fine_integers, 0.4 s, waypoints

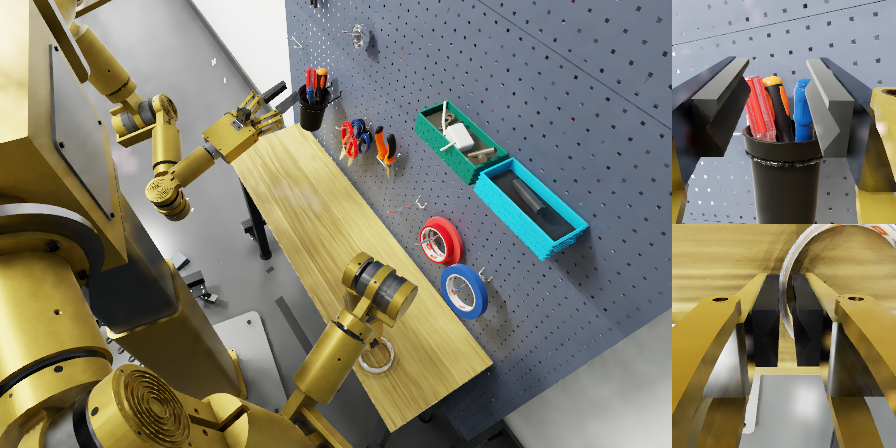R 395 -261 18, 11 2 -99, 14 -99 0, 7. L 411 272 332, 92 37 16, 39 -90 -17, 32. Camera 198 -560 984, 22 54 -82, 93 -38 0
39483,-26078,1789,-31192,-2224,-1718,659,41118,27195,33158,-17919,-1876,-20357,3248

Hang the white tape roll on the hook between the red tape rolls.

39402,-26236,3393,-31193,-2231,-1716,0,41120,27188,33165,-17917,-1878,-20366,3361
